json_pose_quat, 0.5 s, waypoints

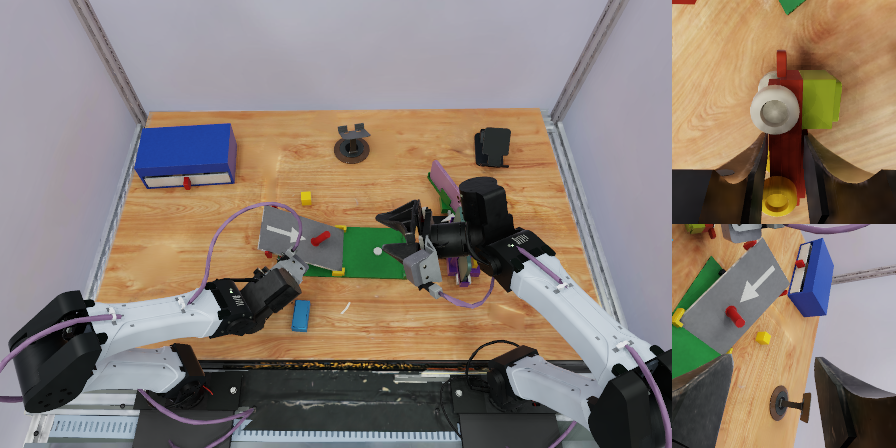R 226 -69 235, 7 95 -31, 47 24 85, 59. L 179 191 41, 62 2 -78, -52 -73 -44, 21. Camera -196 -4 958, 52 2 -85, 1 -100 -2
{"right": {"position": [0.226, -0.069, 0.235], "rotation": [0.115, -0.216, -0.779, -0.577], "gripper": 0.059}, "left": {"position": [0.179, 0.191, 0.041], "rotation": [0.130, -0.880, 0.342, -0.302], "gripper": 0.021}}

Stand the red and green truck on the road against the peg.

{"right": {"position": [0.237, -0.002, 0.214], "rotation": [0.131, -0.156, -0.770, -0.605], "gripper": 0.060}, "left": {"position": [0.157, 0.213, 0.065], "rotation": [0.146, -0.888, 0.361, -0.244], "gripper": 0.000}}
